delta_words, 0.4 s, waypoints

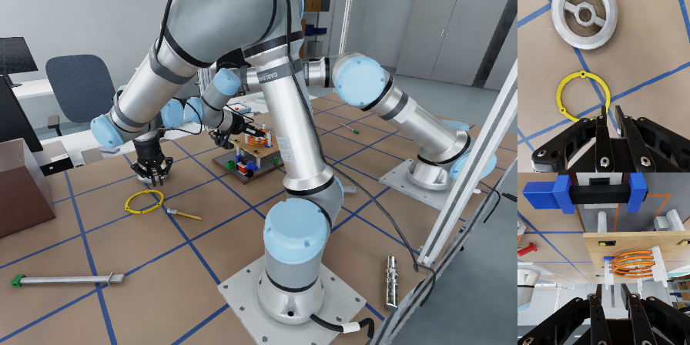R -4 416 948, 66 50 56, -65 0 76, 34. L -358 502 727, 0 100 0, 97 0 23, 19. Camera 579, -1 54 84, 100 1 0

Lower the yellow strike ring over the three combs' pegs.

R up 55 close 1 L right 0 open 1
